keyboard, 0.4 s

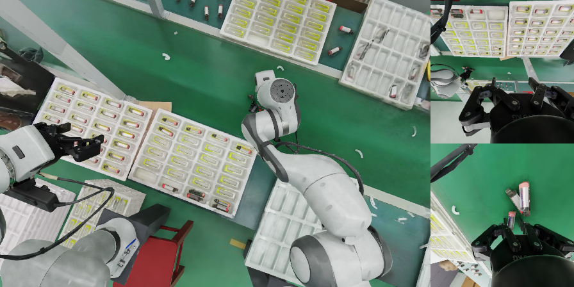R 174 914 325, -3 96 26, -55 20 -81, 36. L -325 532 106, 18 88 44, -94 2 34, 88. Camera 930, -1 99 14, 100 1 0

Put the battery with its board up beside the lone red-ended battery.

R> a1 r2 x36
